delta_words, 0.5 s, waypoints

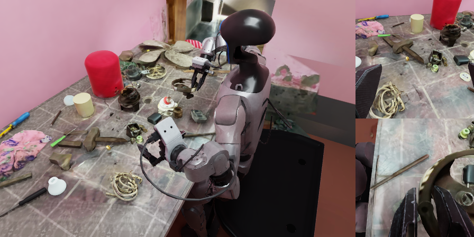R 71 586 786, -33 71 -62, -90 -3 44, 16. L -68 508 452, -63 25 73, 75 -4 66, 82. Camera 769, 0 69 72, 100 0 0

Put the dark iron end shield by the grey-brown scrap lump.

R left 28 down 11 away 115 tipnear 2 cw 34 tipleft 1 close 16
